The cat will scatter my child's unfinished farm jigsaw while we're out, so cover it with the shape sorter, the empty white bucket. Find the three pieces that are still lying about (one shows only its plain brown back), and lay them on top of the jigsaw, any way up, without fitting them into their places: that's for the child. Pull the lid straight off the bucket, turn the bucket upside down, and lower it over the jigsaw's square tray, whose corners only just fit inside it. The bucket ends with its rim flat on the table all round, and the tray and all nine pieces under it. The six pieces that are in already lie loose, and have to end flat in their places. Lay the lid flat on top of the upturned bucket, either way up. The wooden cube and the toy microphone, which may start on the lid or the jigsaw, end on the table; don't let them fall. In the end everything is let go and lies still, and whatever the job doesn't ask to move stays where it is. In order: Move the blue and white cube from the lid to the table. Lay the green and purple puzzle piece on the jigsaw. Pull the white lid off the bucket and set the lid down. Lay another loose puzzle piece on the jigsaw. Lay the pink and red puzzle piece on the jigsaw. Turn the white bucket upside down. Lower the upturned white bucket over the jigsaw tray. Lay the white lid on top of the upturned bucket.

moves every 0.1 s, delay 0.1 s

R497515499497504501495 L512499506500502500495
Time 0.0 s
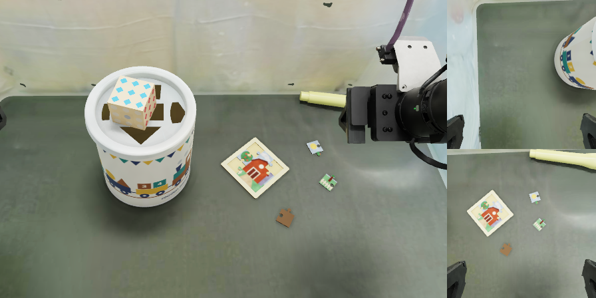C560 R562603328497587549600499506090 L428605319499589546600499505090

R494529497493507502495 L524498512500504500495
R494527497493507502492 L522498512501503500494
R494528497494509502492 L524496515502502500500
R494530498494511501492 L526493518503502500500
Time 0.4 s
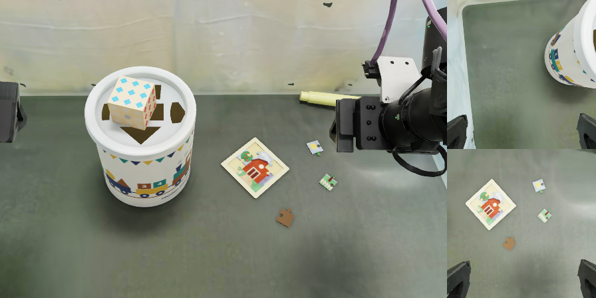C560 R561611327497591542600502503081 L434606321502589545600498499084

R492539496492512502492 L533493522503503500500
R492540496492514502492 L536493524503503500500
R493540497492515502492 L535493523503502500500
R493540498492515502492 L533492522504501500500
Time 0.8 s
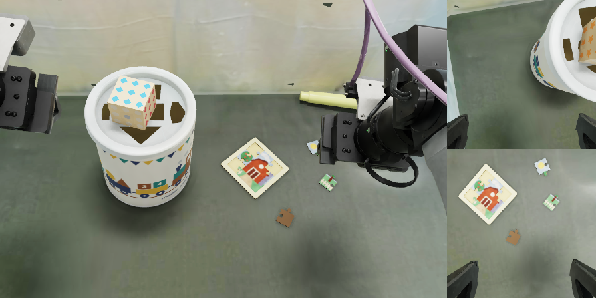C560 R557623325499594533600503493069 L446606326505589544600498491083

R493542498492515502492 L534492522504501500500
R492544498491515502492 L534493522504502501500
R492544497491515501492 L535493523504502501500
R491544497491515501492 L535495523504502500500
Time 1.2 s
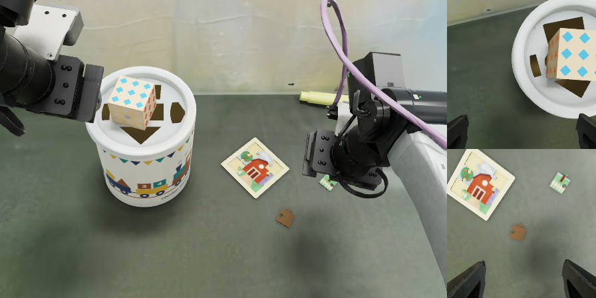C560 R555637324500597523598504481057 L458605331508589545599499485083

R491544496491515501493 L535496522504502500500
R492543496492515501500 L534497521504502500500
R492542495492515501500 L526500517504502500500
R493539495492514501500 L518502514504500500500
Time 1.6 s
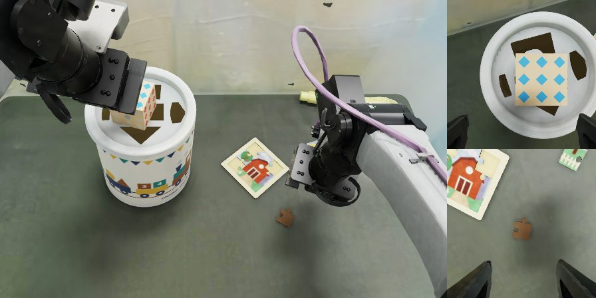C560 R551651323501599513595503469049 L470606337510589545598499479083

R494534496492512501500 L510503511504499500500
R495528496493511501500 L508505509503499500500
R496520496495508501500 L506507507
R496517494496506501500 L504505505
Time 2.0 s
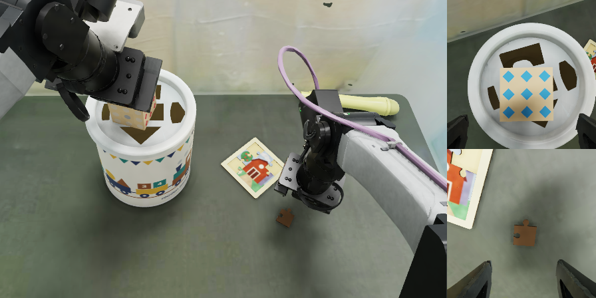C560 R550661322501600506591501459049 L474607339511587547598499478083

R496515493496505501500 L503503504
R496516492495504501500 L502502503
R497515492495503501500 L502503503
R497514492495503501500 L502503502
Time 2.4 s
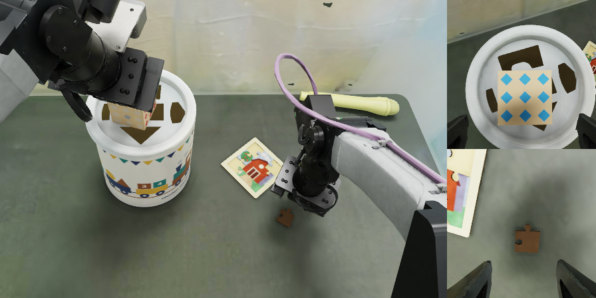C560 R549665323501600505589501455049 L474607339511587548598499478083

R497513492496503501500 L502503502
R496513491495503501500 L501502502
R496512491495502501500
R497509491495502501500
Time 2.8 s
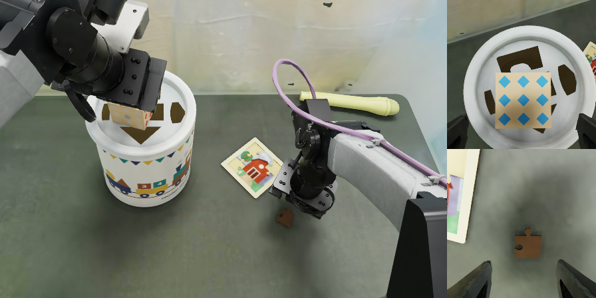C560 R549668323501600504588501453049 L475608340511587548598500479083

R497506491496501501500
R498505491496501500500
R498504491496501500500
R498504490496501500500
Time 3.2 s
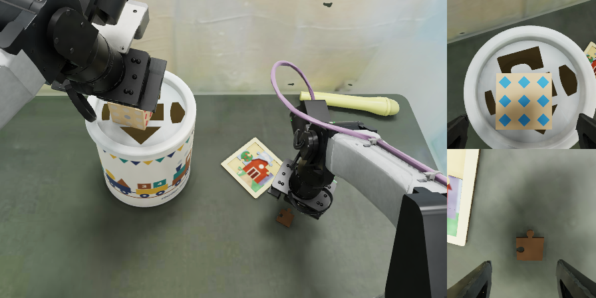C560 R549669323501600504588501452049 L475608340510587548598500479083

R499504491496501500500
R500503492496500500500
R500501495
R500500497
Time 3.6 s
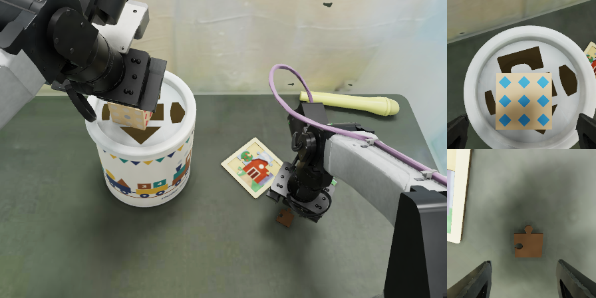C560 R549670321501600501588500452049 L475608340510587548598500479083

hold
hold
hold
hold
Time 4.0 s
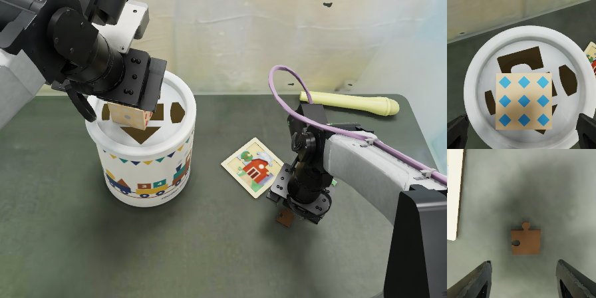C560 R549670320501600500588499452049 L475608340510587548598500479083

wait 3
R500499502
hold
hold
R500509502 L501510503
R500516502501500501500 L502519505501501500500
R500520502 L502524506
R500520500 L501523505
R501516501 L502514506
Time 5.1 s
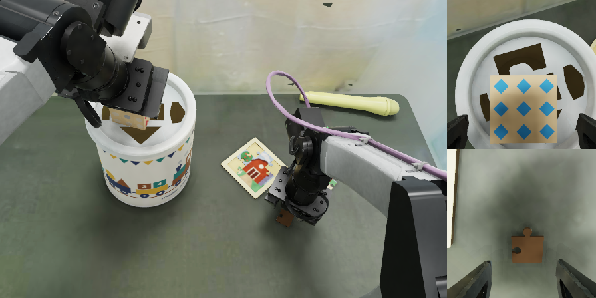C560 R548674320500600499588499452049 L475614341510588547598500479083

R501513501 L501511506
R501510501 L500509504
R501509500 L500507502
R501509499 L500507501
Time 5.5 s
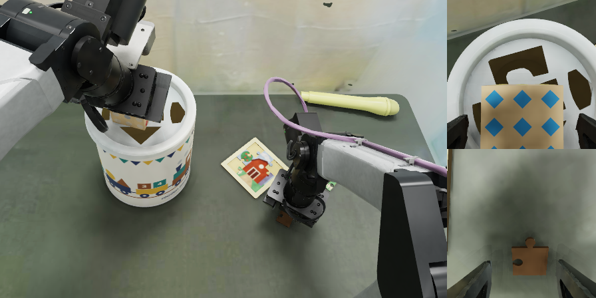C560 R548677321500600500588500452049 L476618343510587548598500479083

R502511498 L499507501
R502512497 L499508501
R502510497 L499507500
R501507498 L499505500501501500495
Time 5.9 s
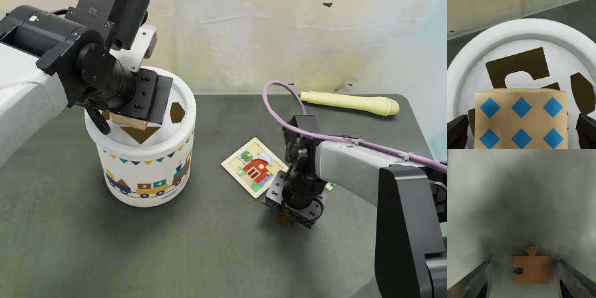C560 R548679321500600500588500452049 L476621344510587548598500479083

R501505498 L498503499500501500495
R502504497 L498502498500501500492
R502504497 L498502498500501500492
R502504496 L499502497500501500492
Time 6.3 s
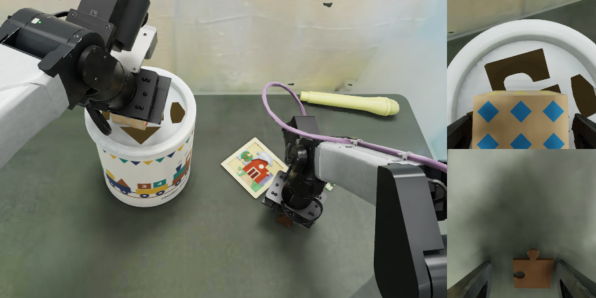C560 R548680322500600501588500452049 L476621344510587548598500479075

R501503496 L499502498500501500492
R501503496 L499502497500501500492
R501503496 L499500498500501500492
R501503496 L499498498501501500492
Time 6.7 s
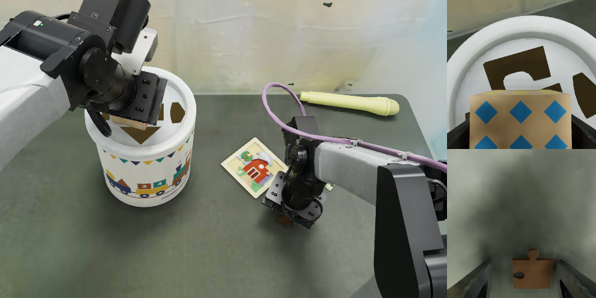C560 R548680322500600501588500452049 L476622344510587548598501478063

R501503497 L500497499501500499492
R501503496 L500498499501500499492
R501503497 L500499500500500500492
R501503496 L500500501500500500492
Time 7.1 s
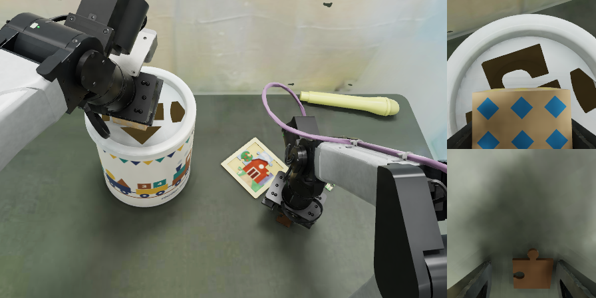C560 R548680322500600501588500452049 L476622343511587548597500478055

R501503496 L500500501500500500495
R501503497 L500500501500500500506
R501503497500500500495
R501503497500500500495
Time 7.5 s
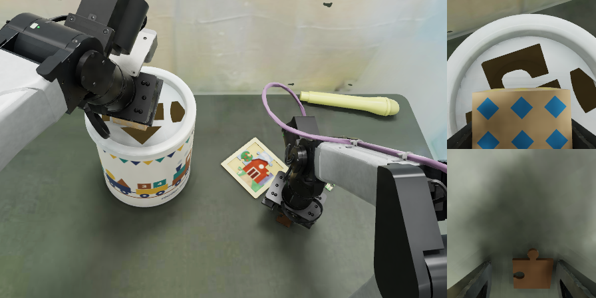C560 R548680322500600501588500452048 L476622343511587548597500478055

R500503496500500500492
R500503496500500500492
R500503496499500500492
R500503497499501501492
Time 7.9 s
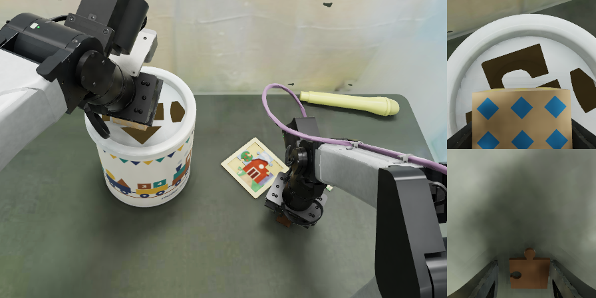C560 R549680321501600501588500452038 L476622343511587548597500477055

R500503497499500501492
R499503497499500501492
R498503497499500501492
R499503497499500501492
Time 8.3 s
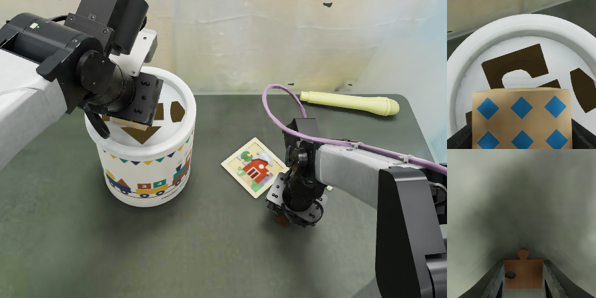C560 R549680321501600502588500452028 L476622343511587548597500477055

R499503497499500501492
R499503497499500501495
R498503497499500501506
R499503497
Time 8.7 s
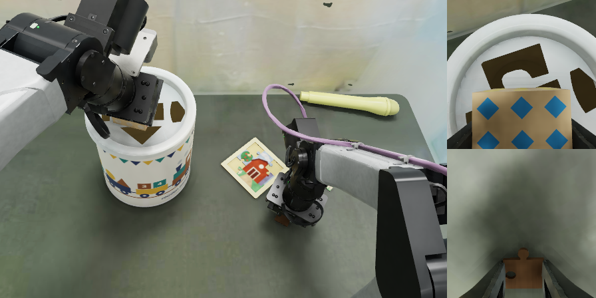C560 R549680321501600502588500452028 L476622343511587548597500477055

R499503497
R499503497
R499503497
R499503497
R499503497
R499503497
R499503497
R499503497
R498503497
R499503497
R499503497
R499503497
R498503497
R499503497
R499492498 L500489500
R499481498 L500478499
R495470509499505501500 L497469492
R491459521500509500500 L493468481
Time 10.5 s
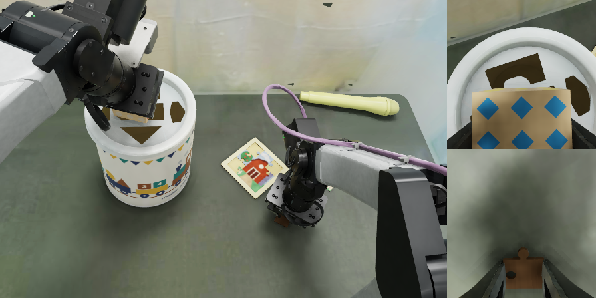C560 R548679320500600500588500452028 L477617345512586550597500478055

R488459537502513500500 L486481465496500501500
R487467538501515500500 L482489454495500502500
R487478533497516499500 L479491446496500501500
R492486519497513499500 L483495457497500501500
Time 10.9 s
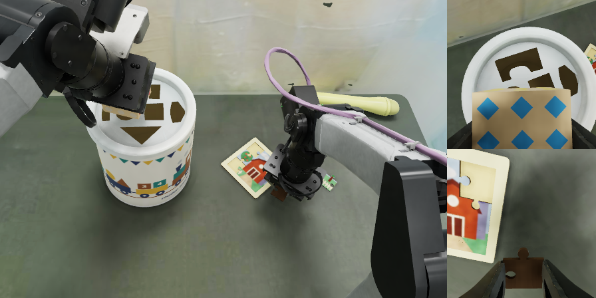C560 R545669332499600503583502444028 L474609338512585551597500478055

R492488519498513499500 L483503459497500501500
R492489520499513499500 L483510459496500501500
R490490529500514499500 L481514452496500501500
R491491524501511499500 L486508461
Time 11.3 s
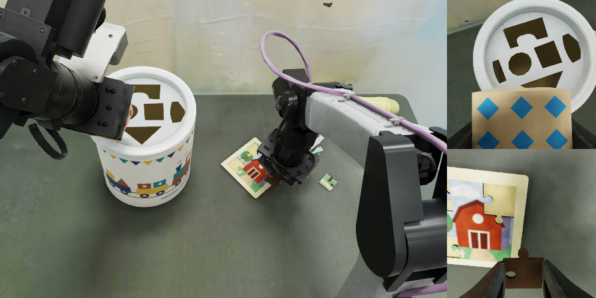C560 R542668338499600500576501435028 L469608327511586550598500478055

R495497515501509499500 L487514464
R498503508500507499500 L488524466
R498509509500506499500 L486534463
R498506510501505499500 L491522474
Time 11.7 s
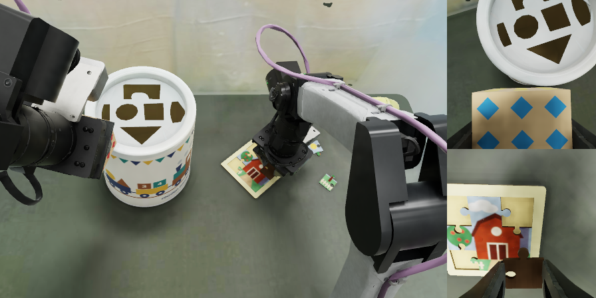C560 R541670342499600499571500430028 L464613315511587548598500478055

R498504510503504499500 L494523482
R498502509504503499500 L496531487
R499504508503502499500 L495543484
R499504505 L497532488
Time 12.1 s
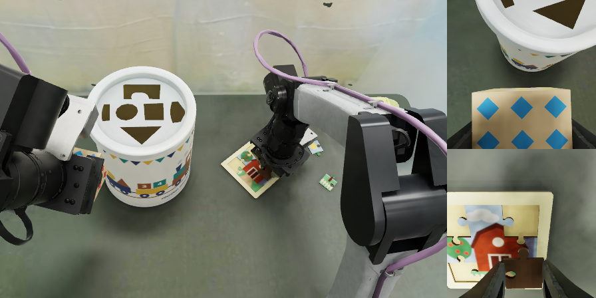C560 R540673343499600499570500428028 L461622308510588547598501478055

R500505505 L498529494503500499500
R500506504 L500532497504500498500
R500508504 L499543495
R500505504 L499531496
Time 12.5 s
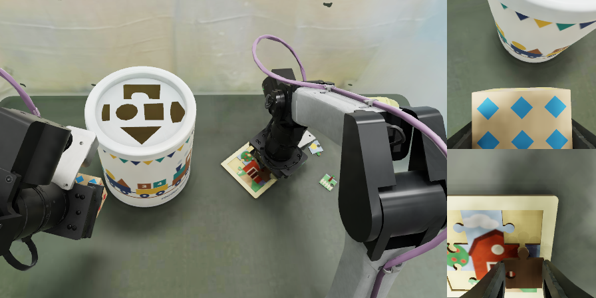C560 R540676344499600499570500428028 L459633305510588547598501478055

R500502504 L500529499503500499500
R500498505 L501531501504500498500
R500497504 L500542499
R500497503 L500533498
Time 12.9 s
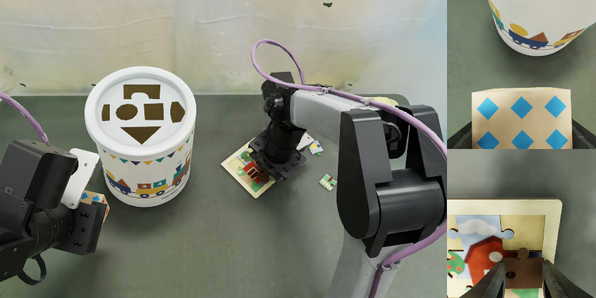C560 R540678344499600500570501428028 L459644303510588547598501478055

R500497503 L501531501503500499500
R500497503 L502533502504500498500
R500497503 L501540500503500499500
R501497503 L501534499
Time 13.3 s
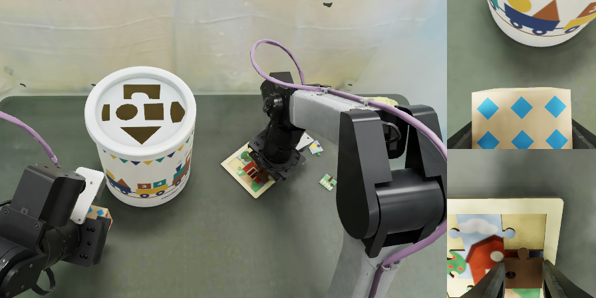C560 R540678344499600500569501428028 L458656302510588546598501478055

R501497503 L501526502504500498500
R501497503 L501522504504500498500
R501497502 L501523502503500499500
L501521500
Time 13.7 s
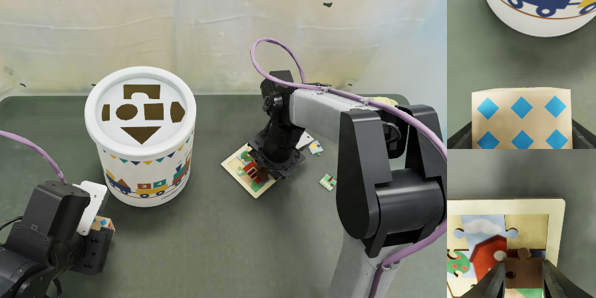C560 R540677345499600500568501427028 L458665302510587547598501478055

L501515500
L501512501
L500512500
L500514498
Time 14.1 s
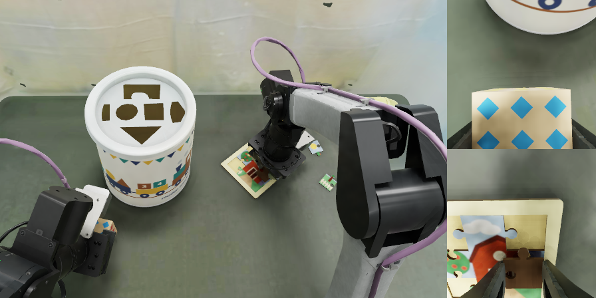C560 R540677344499600500568501427028 L459668303511587549598500478055

L500515497
L500515497
L499515497
L499511497
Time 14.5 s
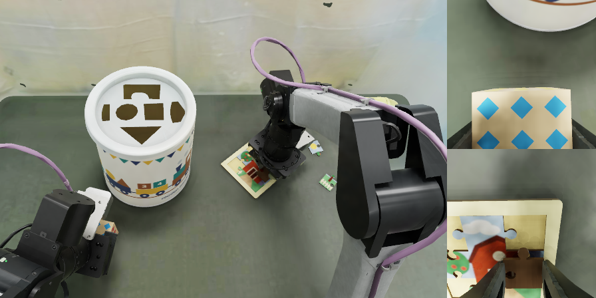C560 R540677344500600500568500427028 L459671303511587549598500478055

L499508497
L499506497
L499506496
L499507495
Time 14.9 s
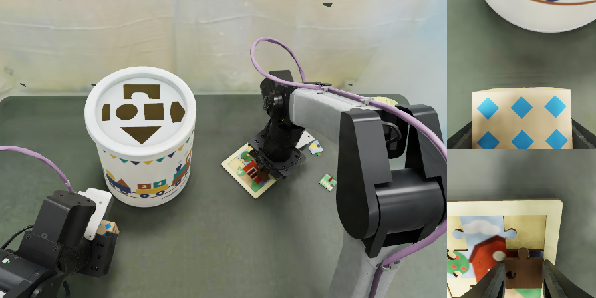C560 R540677344500600500568500427028 L459672303511586549598500478055

L499506495
L499503498
hold
hold
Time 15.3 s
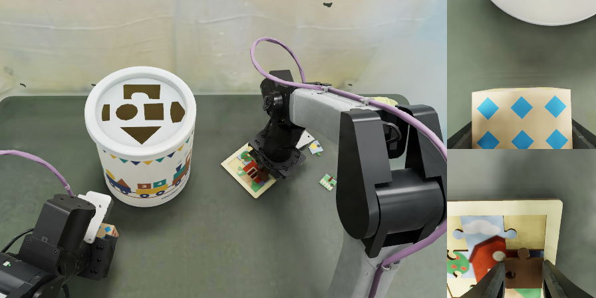C560 R540677344500600500568500427028 L458674302511587549598500478055

hold
R500500500500500500514 L500501499500500500522
R500500501500500500513 L500501499499500500522
R500500500500500500508 L500500499499500500514
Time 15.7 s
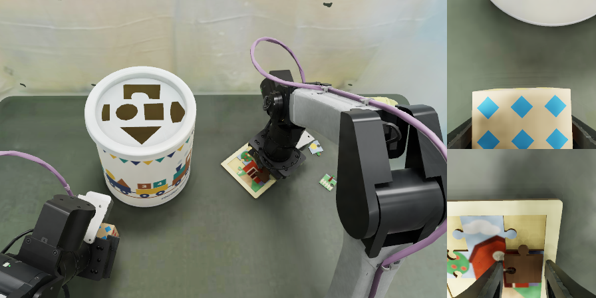C560 R540677344500600500568500427036 L458674302511586549598500478069

hold
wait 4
R501487500 L500487499
R503474500 L500473499
R513471500501499500508 L502459501500503500495
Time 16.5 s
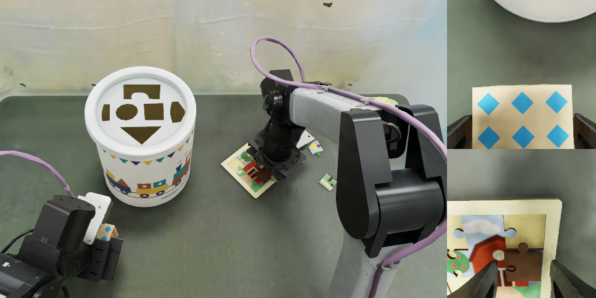C560 R540676344500600500568500427040 L458673302511587548598501478076

R523472499501499500508 L504454500500505500495
R531477496500498500505 L504459495497508502492
R540484496499497500500 L506462492495511503492
R543488495499495500500 L509462492495514503492
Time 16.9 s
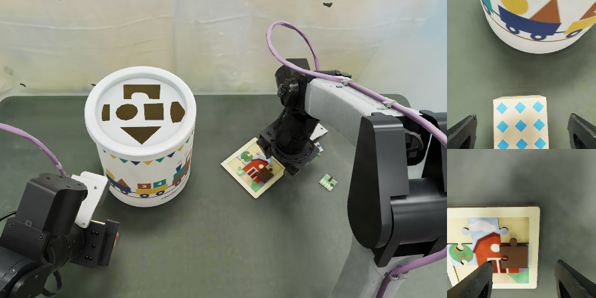C560 R546669345500600500568501427048 L460657305512585552597501475068

R545490496500494500500 L511461493495516503492
R532491497501494500500 L509475493495513503492
R531494497501494500500 L511475495495513503492
R533496496501494500500 L513474496494514503492
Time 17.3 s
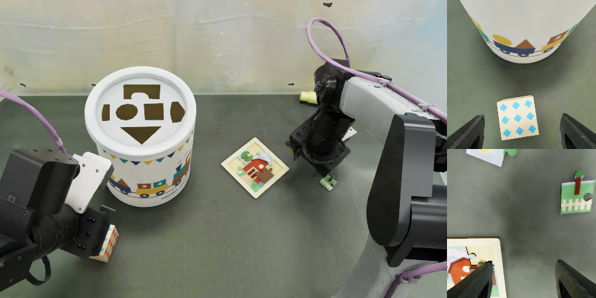C560 R560668344500600499569500427048 L462644305516585550594503465056

R539497495501494500500 L516464501496516502492
R533498496501495500500 L514470501497513501492
R524502496501495500500 L514471500497514501492
R516506497501495500500 L516471501496515502494
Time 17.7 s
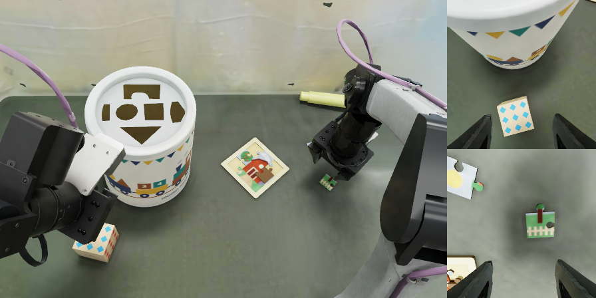C560 R571668342500600499570500428048 L466634307520587546589504454045

R514511498501495500500 L519464505496517502500
R511511498501496500500 L515474503497514501500
R508510497 L517479506496515501500
R504508497 L520483509495517501500
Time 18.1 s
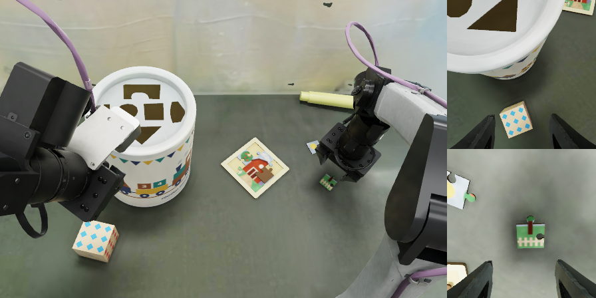C560 R574668343500600501573500431048 L470623310524588542583505444041

R502507497 L526477518495519501500
R502507496 L521483512497515500500
R501507496 L521489511497516500500
R501506496 L519495509496516500500
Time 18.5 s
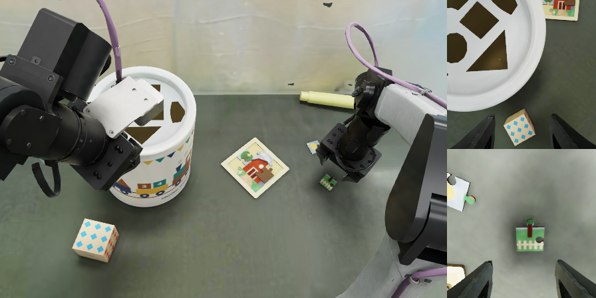C560 R574669343500600501574501432048 L476617316527589536574504433041

R501504498 L521495515496516500500
R501503499 L520496514497514500500
R500502499 L517497509498512499500
R499502499 L514499505498511499500
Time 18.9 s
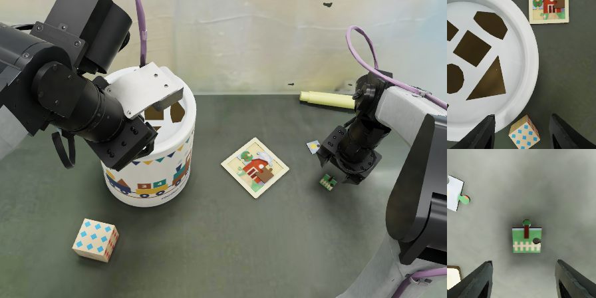C560 R575670342500600501574500433048 L481616322530591530566503425041

L512502504498510499500
L512504504498509499500
L511505504498508498500
L511504504499507498500
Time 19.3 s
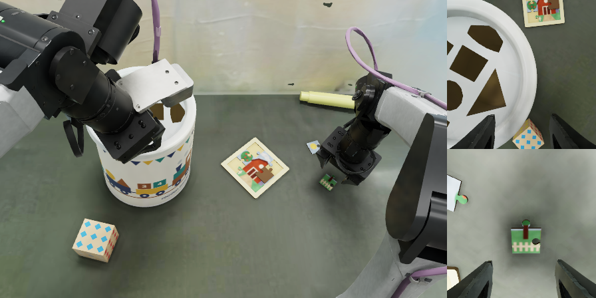C560 R575670342500600501574500433048 L483616324531591527561503420041

L511503505499507498500
L511501505500506498500
L510500504500505498500
L508499502500504497500
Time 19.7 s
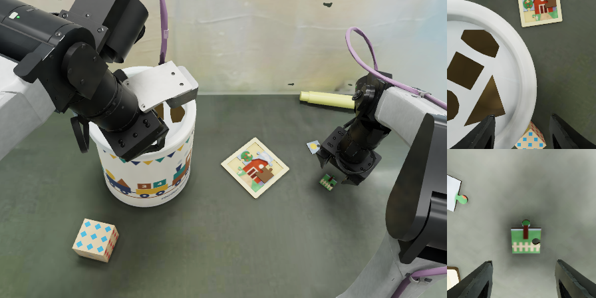C560 R575670342500600501574500433048 L484618325532592524558502418041

L508498502501504497500
L507498502501503497500
L507498502501503497500
L506498502500502498500
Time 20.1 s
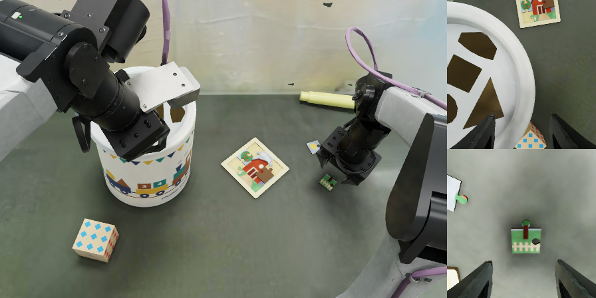C560 R575670342500600501574500433048 L485618325533591524556501417041

L505498502
L503499501
hold
hold
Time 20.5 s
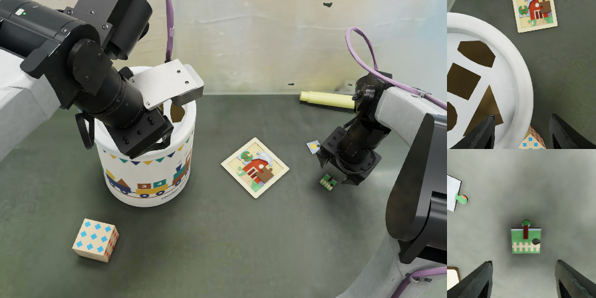C560 R575670342500600501574500433048 L486618326535591523555501416041

hold
R500508500 L501508500
R501515499 L502515501
R501520499 L502520501
R501515501 L501516501
R501511505 L501512502
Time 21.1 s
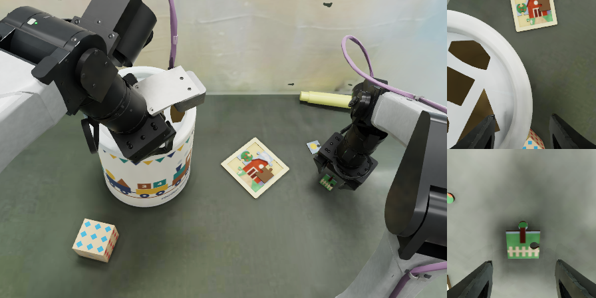C560 R574675340500600499574499433048 L487621326534591522554500416041

R501508506 L501510502
R501509504 L500513501
R501510502 L500511500
R501510503 L500510501
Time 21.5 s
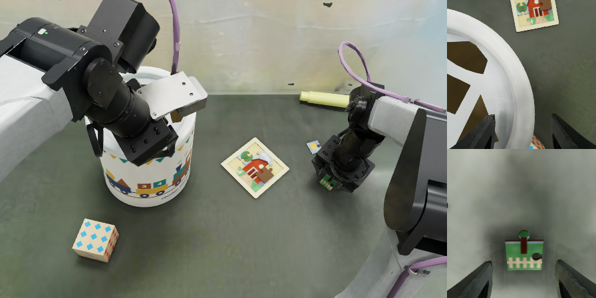C560 R575678341500600499574500433048 L488624326535591523554500416041

R501509503 L500510500
R501509503 L499511500
R501506503 L499508499500499500495
R501505502 L498505499500499500495
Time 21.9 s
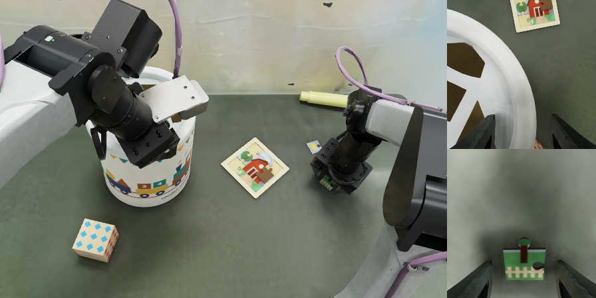C560 R575680341500600499574500433048 L489626327535591523554501416040

R501504502 L498504499500499500492
R500505501 L498503498500499500492
R500504501 L498503498499498500492
R500504501 L498503497499498500492
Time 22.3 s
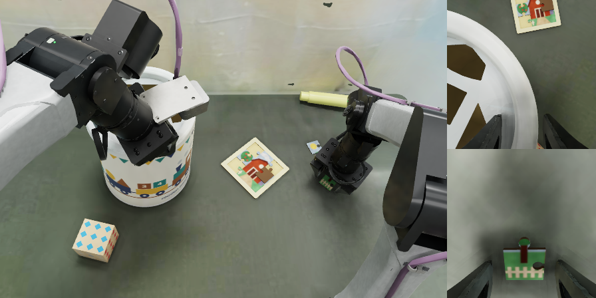C560 R575680341500600499574500433048 L489627327535591523554501416030

R501505501 L498502498500499500492
R501505501 L498501498500499500492
R500504501 L498498499500499500492
R500504501 L498498500500499501492
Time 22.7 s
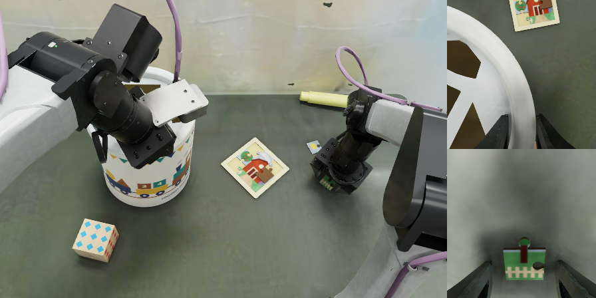C560 R575680341500600499574500433048 L489628326536591522554500416019

R500505501 L498499501501499501492
R501504501 L498499501501499501495
R501505501 L498499501501499501495
R500504501500500500495 L498499501501499501506
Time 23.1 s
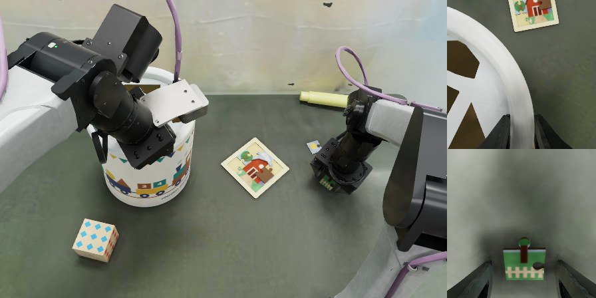C560 R575680341500600499574500433048 L489628326536591522554500416018

R500505501500500500495 L498499501
R500504501500500500492 L498499500
R500504501500500500492 L498499500
R501504501500500500492 L498499500
